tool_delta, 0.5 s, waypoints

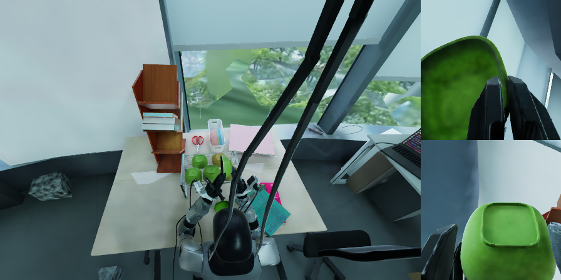R 87 636 398, -32 -84 44, -7 49 87, 69. L 43 609 367, 52 -71 48, 40 -30 -87, 4. Camera 1021, -1 74 67, 100 1 0

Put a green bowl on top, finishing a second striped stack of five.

R499505535498494503496 L499500500500500500496
